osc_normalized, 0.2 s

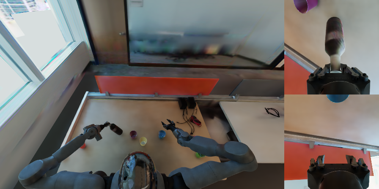R 518 -245 287, 80 37 -47, -42 91 1, 61. L 511 318 216, 65 -22 -73, -26 84 -48, 29. Camera -58 -3 1307, 67 -1 -74, 1 -100 3

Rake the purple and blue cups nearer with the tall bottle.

[0.000, 0.000, 0.000, 0.000, 0.000, 0.000, -0.22, -0.110, 0.041, 0.035, 0.282, -0.067, -0.131, 1.00]
